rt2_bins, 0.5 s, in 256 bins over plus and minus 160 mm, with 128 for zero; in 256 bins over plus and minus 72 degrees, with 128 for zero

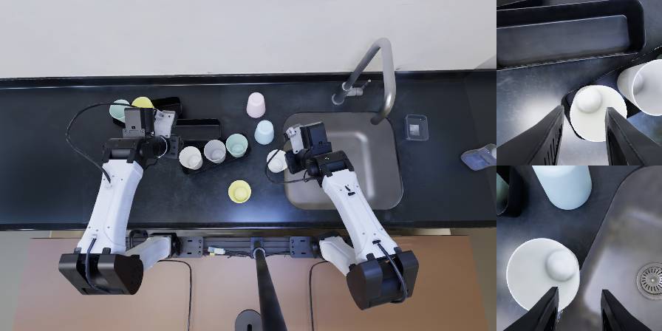R 296 -154 122, 32 21 -92, 39 -92 -8, 33. L 327 220 165, 37 -16 -91, -17 -98 11, 33. Camera 89 -20 875, 23 1 -97, 0 -100 -2

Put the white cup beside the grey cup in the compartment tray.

0 128 128 128 128 128 128 166 113 133 106 128 132 129 166
